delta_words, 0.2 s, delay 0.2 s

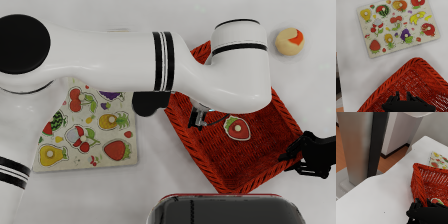R 214 771 34, -72 67 -19, -50 -31 81, 14. L 42 725 125, -3 100 -2, 24 3 97, 20. Camera 851, -2 99 17, 100 2 0

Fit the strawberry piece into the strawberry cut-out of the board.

R right 0 tipaway 0 close 4 L right 55 down 17 near 12 cw 2 tipright 5 close 1
